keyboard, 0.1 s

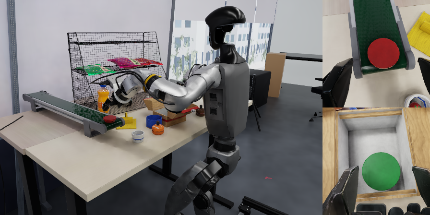R 64 369 1146, -52 77 -38, -60 -1 80, 60. L -181 300 893, -50 65 57, 74 -1 67, 69. Camera 443, 0 32 95, 100 -1 0

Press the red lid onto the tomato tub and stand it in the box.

R> d5 r9 w3 j1 L> f2
